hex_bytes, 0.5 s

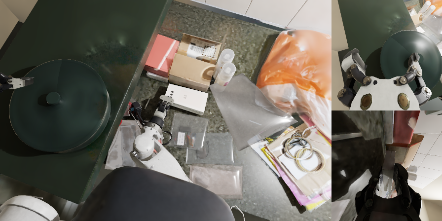R 6 941 326, 34 34 88, 12 -94 32, 31. L -398 570 295, 51 58 63, 80 -3 -60, 120. Camera 987, 0 96 29, 100 0 0

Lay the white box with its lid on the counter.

7FB80480680C800806FFF800800800800800800000
